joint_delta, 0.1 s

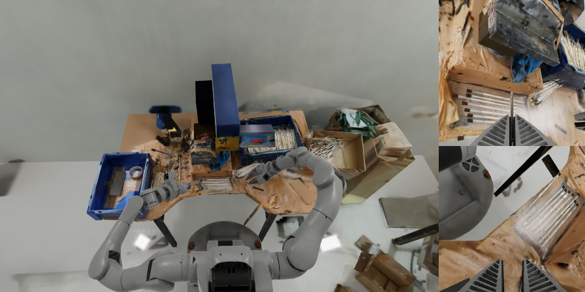R joints 42 -38 -158 -76 18 44 16, 529 -150 106, 7 53 -84, 59 66 47, 22. L joints 83 64 -8 -120 -127 44 30, 494 161 168, 53 -57 -63, -4 -76 65, 3. Camera -131 34 1445, 56 -1 -83, -2 -100 0

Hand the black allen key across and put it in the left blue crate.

R514468519446528425555501 L533517445531512540471497
